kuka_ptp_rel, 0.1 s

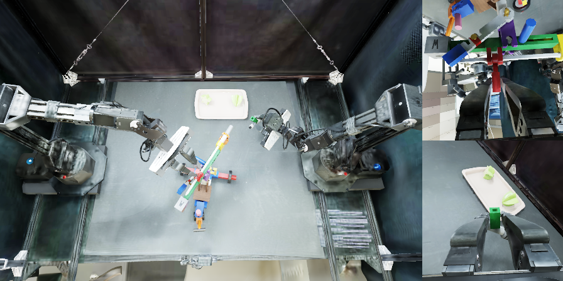R joints -9 -11 75 47 -48 -41, 158 -192 108, 64 66 -39, 77 -54 34, 16. L joints -1 -8 21 -32 40 -129, -86 21 252, -36 -62 -70, 83 -56 7, 12. Camera -319 -5 974, 41 -2 -91, -2 -100 2

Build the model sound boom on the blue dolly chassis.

R: PTP_REL {A1 1.45, A2 0.76, A3 -0.29, A4 0.90, A5 -1.23, A6 0.83}
R: GRIP(0.0)
L: GRIP(0.0)
